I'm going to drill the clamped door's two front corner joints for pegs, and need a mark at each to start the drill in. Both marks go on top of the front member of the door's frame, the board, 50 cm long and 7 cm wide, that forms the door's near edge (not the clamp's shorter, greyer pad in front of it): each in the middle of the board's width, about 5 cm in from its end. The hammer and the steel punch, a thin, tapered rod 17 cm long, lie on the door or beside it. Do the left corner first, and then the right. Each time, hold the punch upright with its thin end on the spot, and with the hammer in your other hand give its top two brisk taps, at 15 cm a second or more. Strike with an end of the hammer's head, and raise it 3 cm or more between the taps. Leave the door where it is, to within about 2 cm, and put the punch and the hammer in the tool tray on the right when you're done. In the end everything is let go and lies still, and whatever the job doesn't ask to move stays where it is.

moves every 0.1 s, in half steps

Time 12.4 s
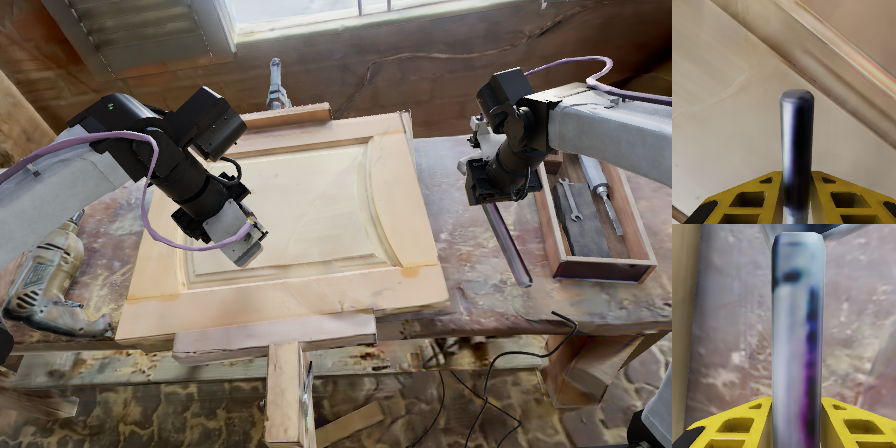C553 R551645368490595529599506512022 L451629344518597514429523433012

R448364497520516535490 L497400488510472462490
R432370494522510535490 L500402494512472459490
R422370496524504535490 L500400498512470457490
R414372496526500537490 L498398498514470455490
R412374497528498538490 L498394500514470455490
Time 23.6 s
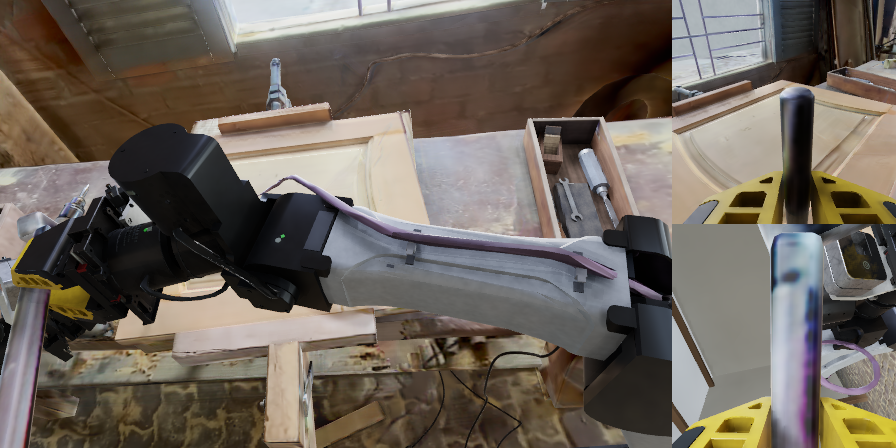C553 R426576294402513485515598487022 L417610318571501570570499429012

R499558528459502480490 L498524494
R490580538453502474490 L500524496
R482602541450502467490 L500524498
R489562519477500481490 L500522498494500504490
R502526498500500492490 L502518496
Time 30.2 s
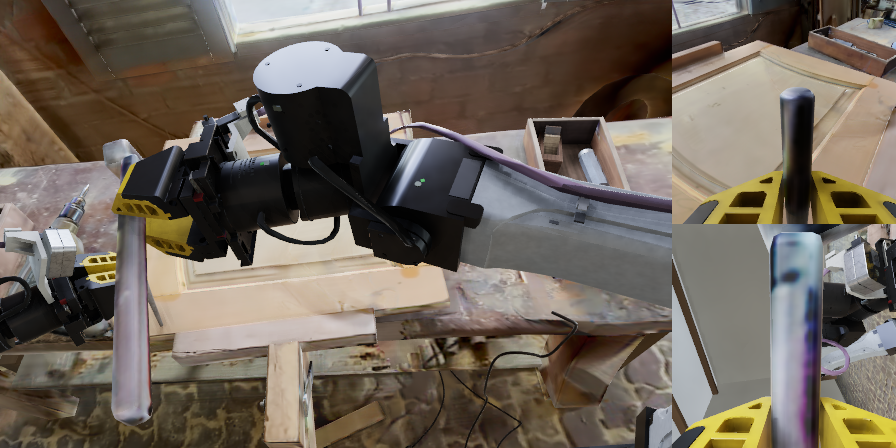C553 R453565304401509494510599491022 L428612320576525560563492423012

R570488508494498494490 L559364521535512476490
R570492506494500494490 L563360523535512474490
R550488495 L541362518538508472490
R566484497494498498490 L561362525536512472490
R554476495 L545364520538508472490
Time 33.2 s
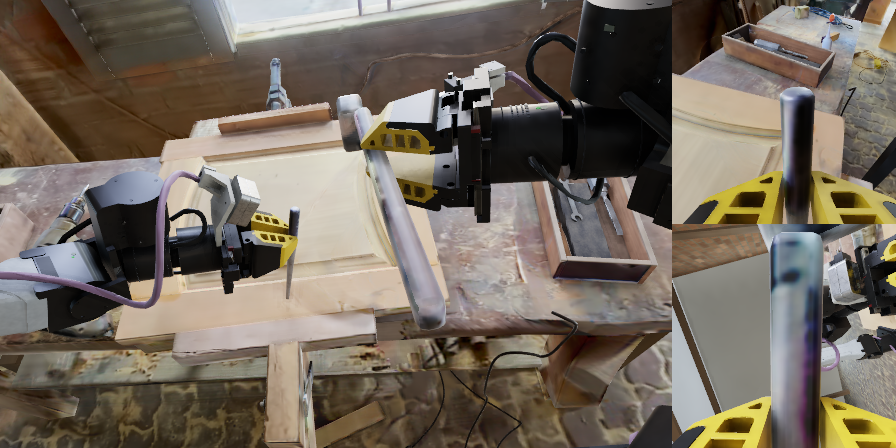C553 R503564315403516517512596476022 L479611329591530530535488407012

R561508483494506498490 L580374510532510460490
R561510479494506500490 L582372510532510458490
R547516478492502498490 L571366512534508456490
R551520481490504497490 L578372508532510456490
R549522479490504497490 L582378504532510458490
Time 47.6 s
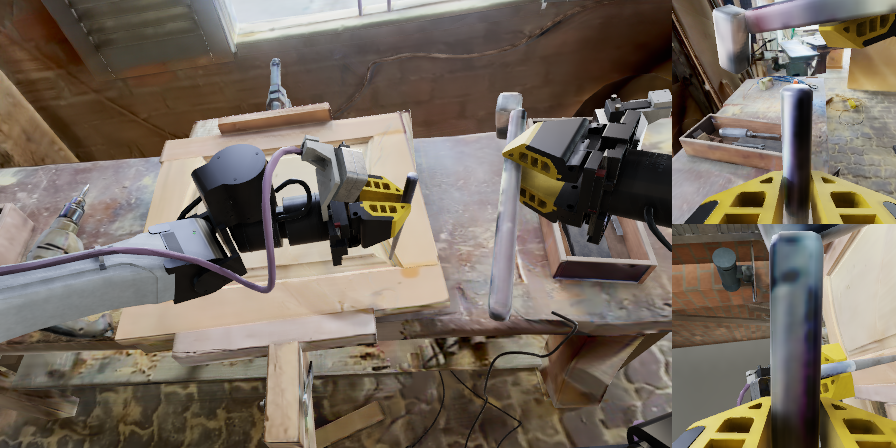C553 R537580327421524556520597487022 L513598329598507516516506401012

R542550548498502462490 L471536523514502537490
R542548546498500462490 L469522518516504535490
R544550546498500462490 L467512516516504533490
R546550546496498464490 L467508516516504531490
R546550546496498464490 L467510516516504531490
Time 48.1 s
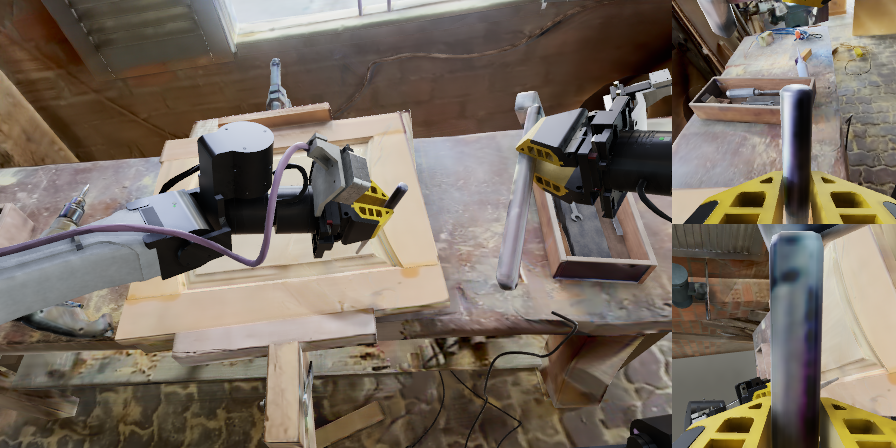C553 R546590339431543558541590483022 L508604333595528516512516402012

R548550549494498464490 L465516516516504531490
R550550547494498464490 L465520518516504533490
R554552547494500464490 L465524520514504533490
R556552547494500462490 L463524522514502533490
R558554547492500462490 L465534524514502533490
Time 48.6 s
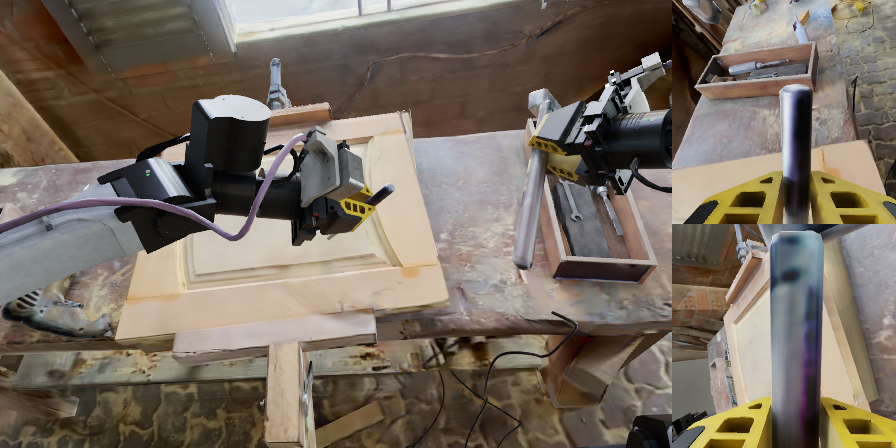C553 R555599350442558557559578481022 L502603335589543517505526404012

R558554547490500463490 L463548524512502537490
R560554545490500463490 L465554526510502537490
R562556543488500463490 L464560528510502537490
R562556541486498463490 L466574530508504538490
R562554541486498463490 L464588530506504542490
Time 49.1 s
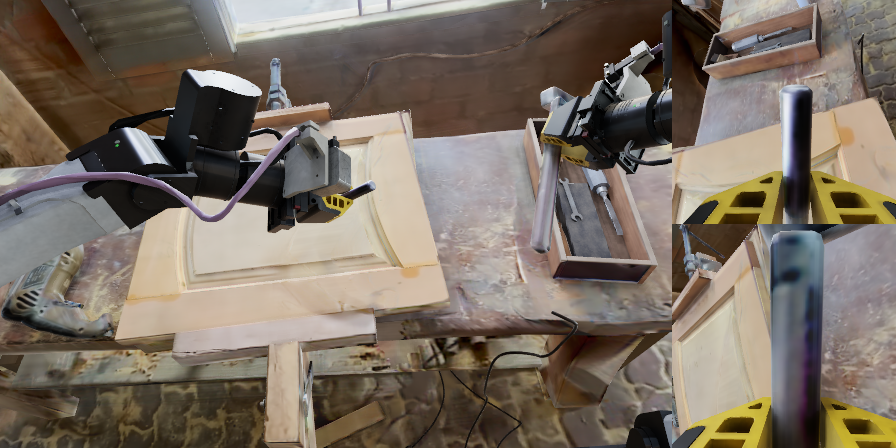C553 R565608362456571555575562479022 L496603337581556520498536407012

R562556539486500463490 L464590530504504542490
R564556537484500465490 L458590528504502542490
R566558536484500465490 L457584526504502542490
R568558538482500465490 L454584528504502544490
R568558536482500465490 L452584530504502544490
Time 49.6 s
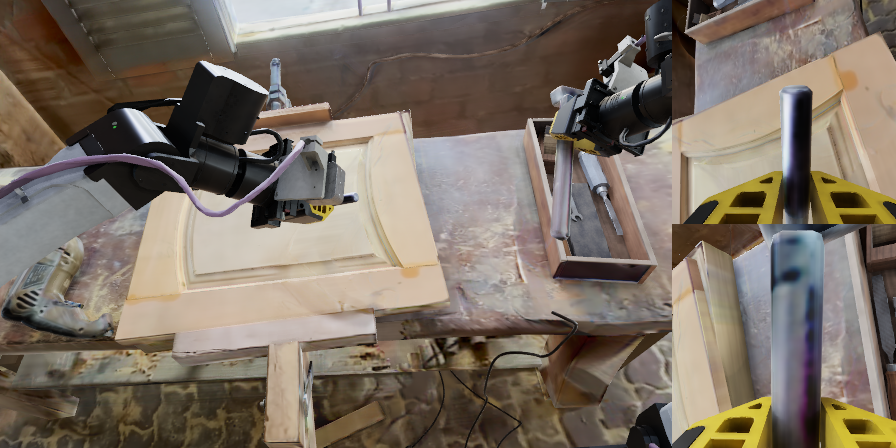C553 R576618373472581551588544479022 L489608341568570522488540409012

R566558534482500465490 L446590529504500546490
R568558532482502465490 L439594527501500548490
R571558530480502465490 L437596525501500550490
R573558530480504465490 L437594527501500550490
R573558530480504465490 L435598527497500548490
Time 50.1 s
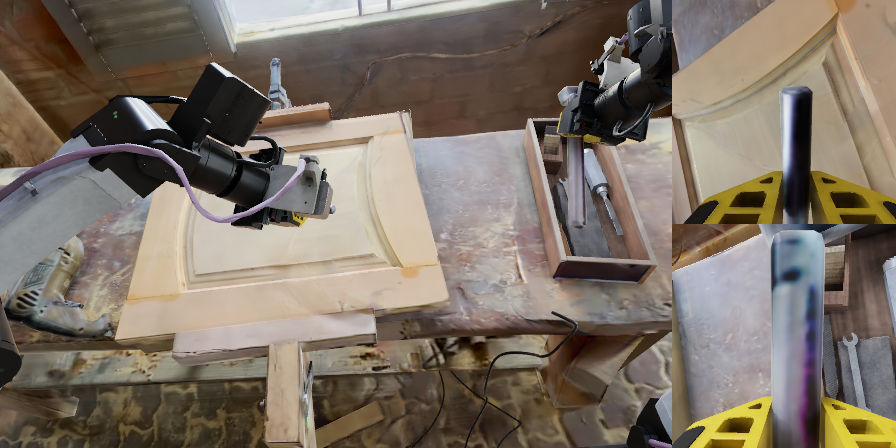C553 R587627384488587547595524480022 L479616344550583526478541412012

R573558528480504465490 L435600527495500548490
R571558524480504465490 L435610527492500546490
R567558520480504469490 L441612525490502544490
R554546503481506475490 L455600518488502533490
R542538492485508483490 L469596512487502527490
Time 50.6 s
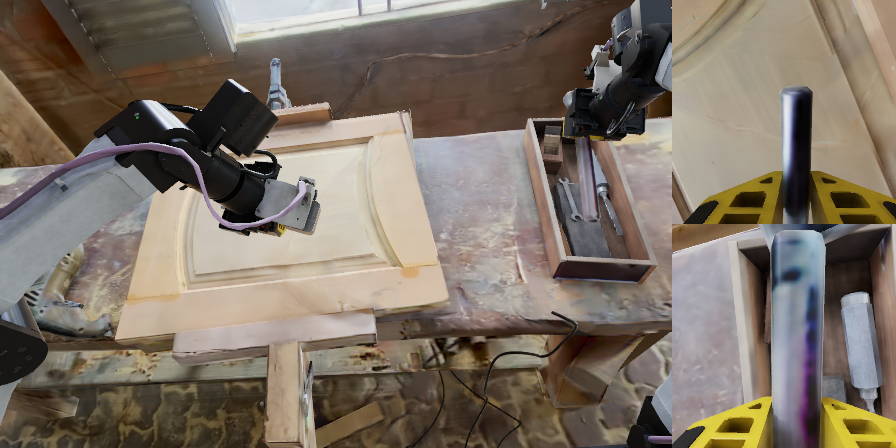C553 R595636393502590543598506483022 L469626347532591525470535411012

R533530484487508489490 L480590507487500521490
R527526485488508491490 L486586505487500517490
R525530487488510493490 L486584505487500515490
R523534485488510495490 L486584505487500515490
R521534483488512495490 L486586505487498515490
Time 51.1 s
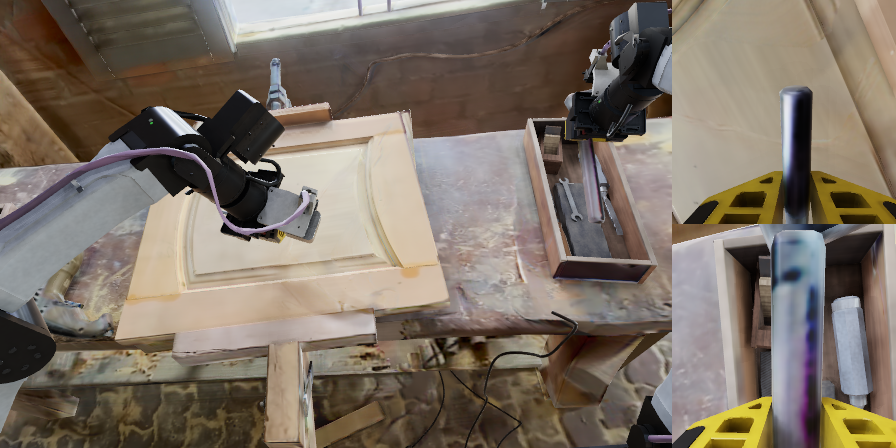C553 R597637393505590543599503484022 L468631348529593523467532411012

R519532481488512497490 L488586505487498515490
R519534479488512497490 L488588503487498515490
R519538477486512497490 L488588503487498513490
R517540475484512497490 L488584503487498513490
R517542473484512497490 L490574503489498511490
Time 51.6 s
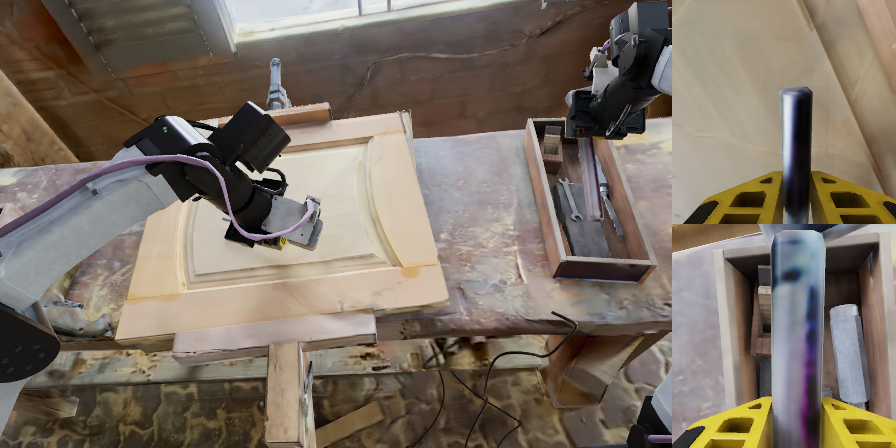C553 R597637395505589544599502484022 L468635347526594520466529410012

R518540471484510499490 L490562505491498510490
R516538471484510499490 L490562505491498510490
R516536471484510499490 L488562503491498512490
R516536471484512499490 L488558503491498512490
R515534473486512499490 L490554503491498510490
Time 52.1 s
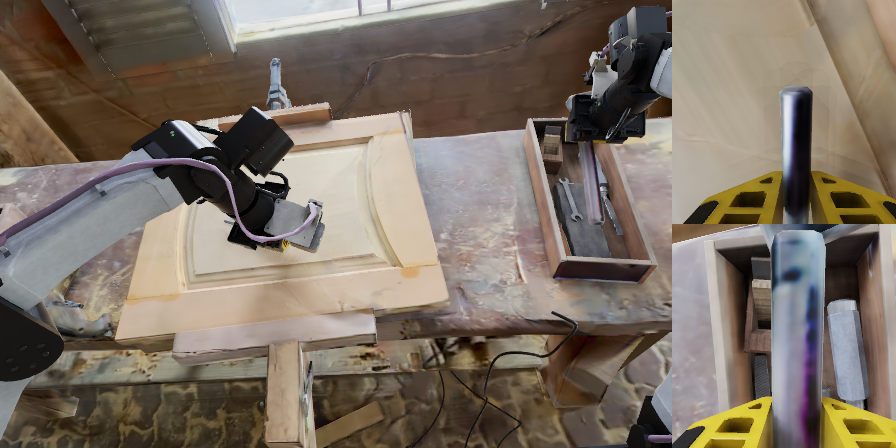C553 R598640394507590542599501483022 L467639348524595519466527410012

R511526477488510499490 L490542501494498508490
R507516482490506499490 L494520498
R501504490494504502490 L498506498
R498498496 L498504496
R498494500 L498502496
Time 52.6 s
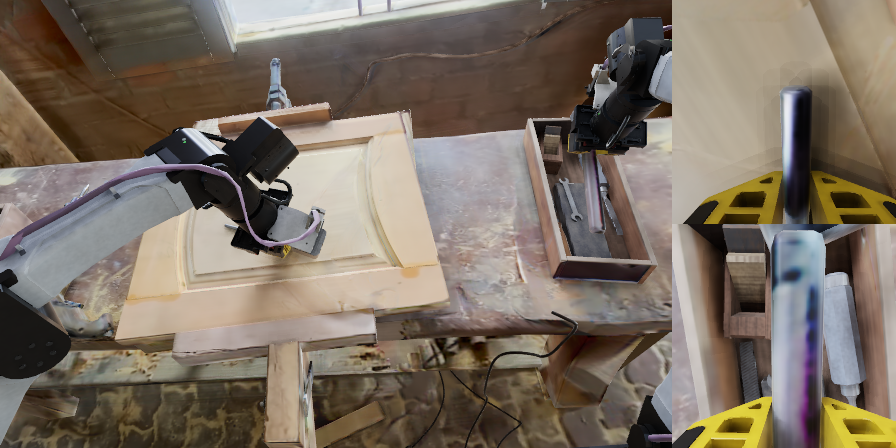C553 R600643390508593537598500479022 L467643349522596519466525410012

R498492504 L498502496
R498492506 L498502496
R498492506 L498502496
R498492506 L498504496
R498492508 L498502496
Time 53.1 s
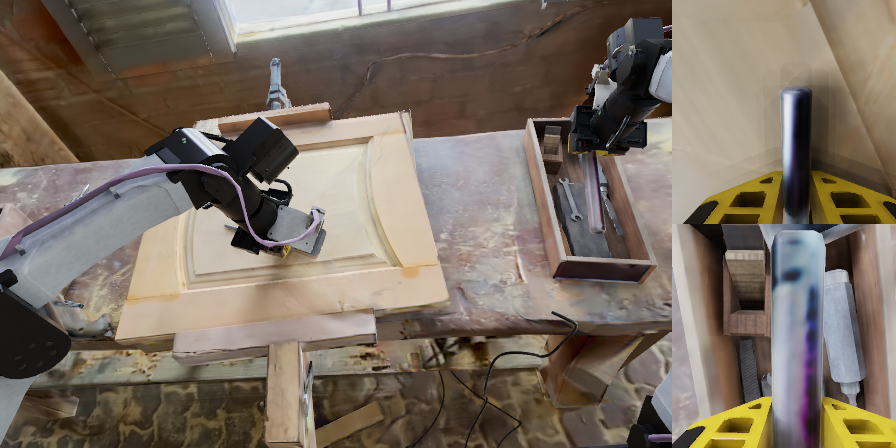C553 R600643390508593536598500479022 L467643349522596519466525410012

R498492506 L498502496
R498494506 L498502496
R498500502 L498502496
L498502496
L498502496
L498502496
L498502496
L498502496
L498502496
R502514500496500500490 L498502498
R508526500492500502490
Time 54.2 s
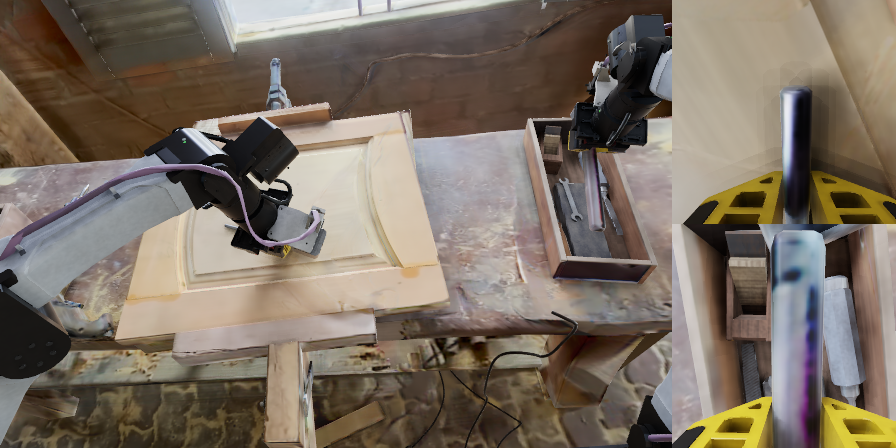C553 R600643391508593537598500479022 L467643349522596519466525410012

R510544503486502503490
R510550505482502503490
R510550503480502505490
R506542498482502505490
R504530496486502503490
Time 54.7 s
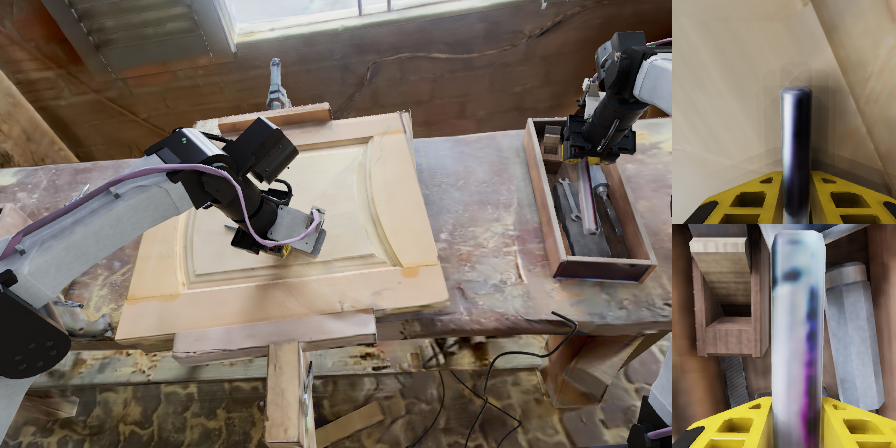C553 R601653393506596527597500478022 L467643349522596519466525409012

R502522496488502503490
R502516496490500501490
R502514494490500501490
R502514494492500502490
R502516494492500502490
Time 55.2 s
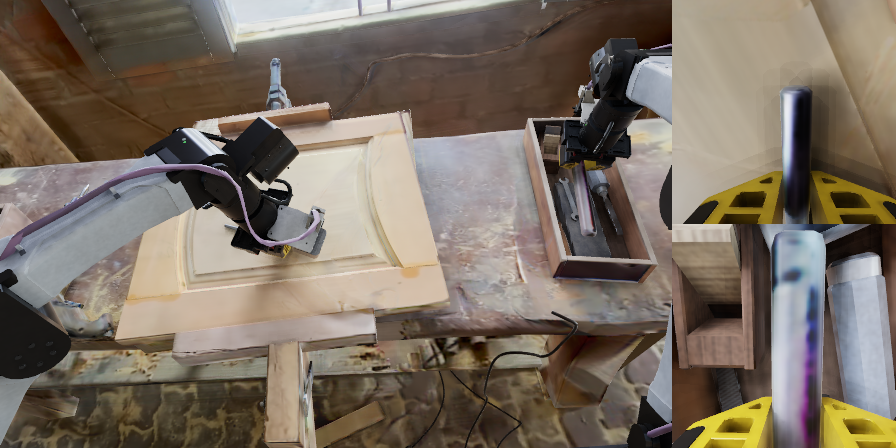C553 R601657394505597522597500477022 L467643349522596519466525409012

R502516494492500502490
R502516494490500501490
R502512494492500502490
R502506494494500502490
R502502492
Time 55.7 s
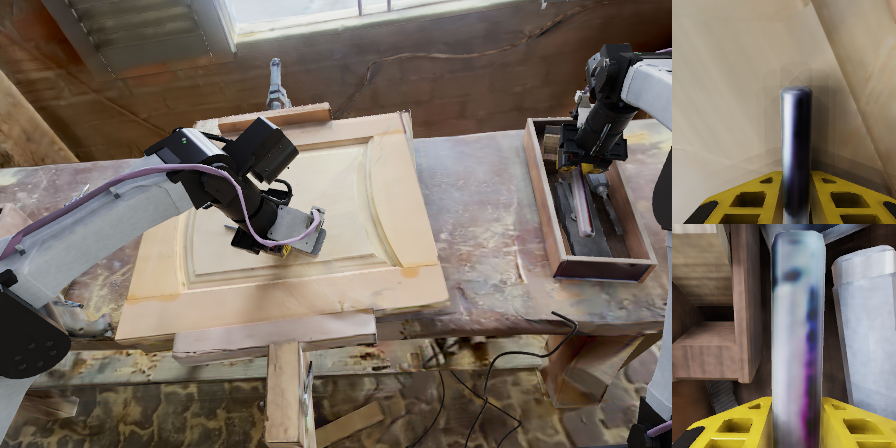C553 R601660394505598519597500477022 L467643349522596519466525409012

R502498492
R504498492
R504498492
R504498492
R502498492
R500500492
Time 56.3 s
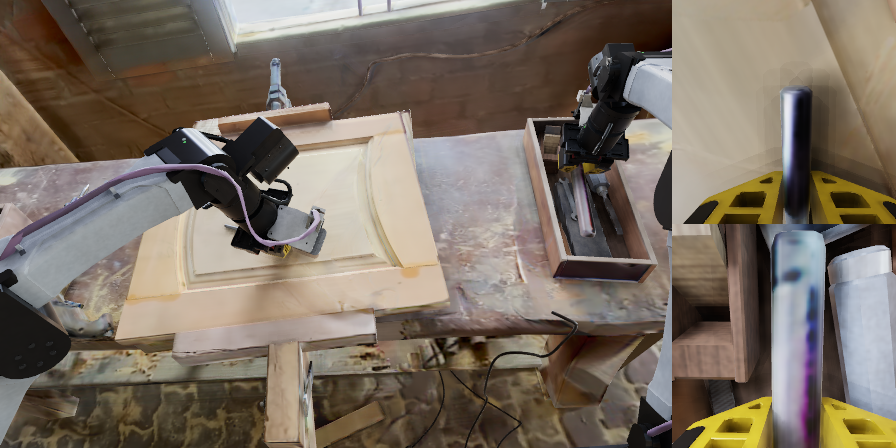C553 R601659394504598519597500477022 L467643349522596519466525409012

R498500494
R498500496
hold
hold
hold
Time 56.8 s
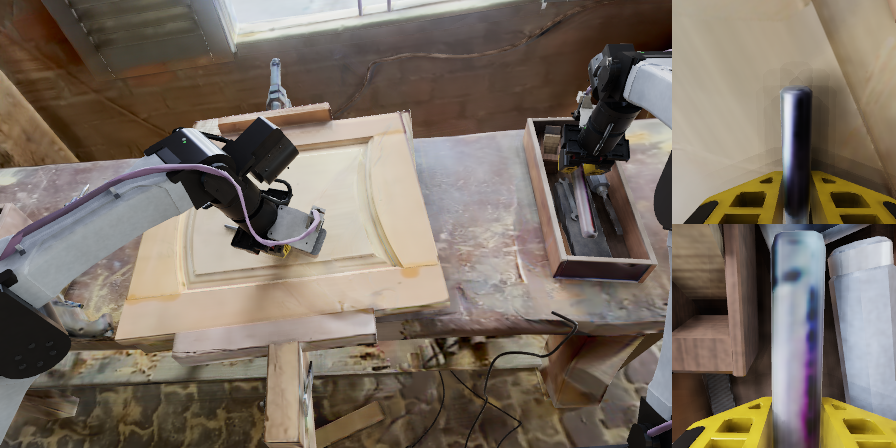C553 R601659393504598518597500477022 L467643349522596519466525409012

hold
R500498500500500500514 L500502498498502500522
R500498500500500500509 L500502498498502500522
R500500500500500500508 L500502498498502500519
R497512486494500502500 L497508488496504506500
